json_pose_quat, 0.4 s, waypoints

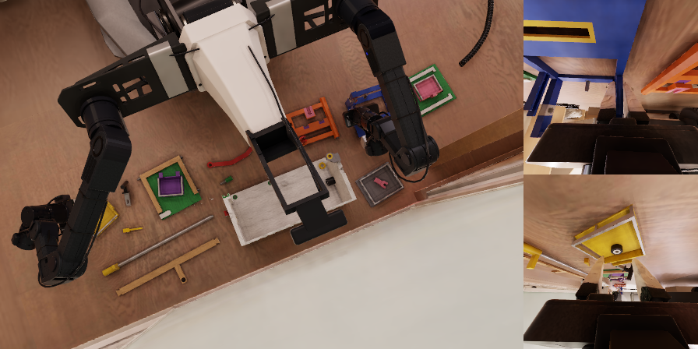R 15 -571 58, 8 48 -87, -98 18 1, 44. L 65 333 36, -49 5 -87, -10 -100 0, 10. Camera 328 -115 1494, -13 6 -99, 42 91 0
{"right": {"position": [0.015, -0.571, 0.058], "rotation": [0.190, -0.620, 0.743, 0.164], "gripper": 0.044}, "left": {"position": [0.065, 0.333, 0.036], "rotation": [0.012, -0.965, 0.048, 0.256], "gripper": 0.010}}

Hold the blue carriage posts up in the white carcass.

{"right": {"position": [0.015, -0.572, 0.058], "rotation": [0.189, -0.620, 0.743, 0.163]}, "left": {"position": [0.067, 0.334, 0.050], "rotation": [0.014, -0.967, 0.044, 0.252], "gripper": 0.000}}
